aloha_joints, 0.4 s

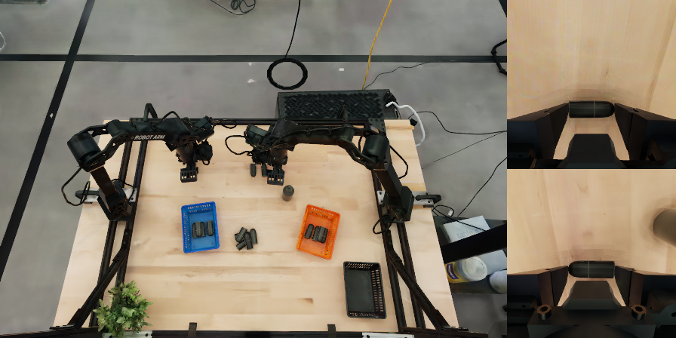R joints -22 127 96 -58 0 -16, 160 -70 34, 0 0 -100, -100 10 0, 51. L joints 40 101 56 -45 -1 33, 174 235 23, 0 1 -100, 100 10 0, 51. Camera -292 8 1031, 41 0 -91, 0 -100 0
[0.698, 1.770, 0.976, -0.784, -0.016, 0.570, 0.64, -0.383, 2.219, 1.681, -1.019, -0.005, -0.283, 0.64]

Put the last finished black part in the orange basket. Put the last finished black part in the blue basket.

[0.492, 1.617, 1.048, -1.014, -0.007, 0.353, 0.13, -0.309, 2.022, 1.726, -1.262, -0.006, -0.148, 0.13]
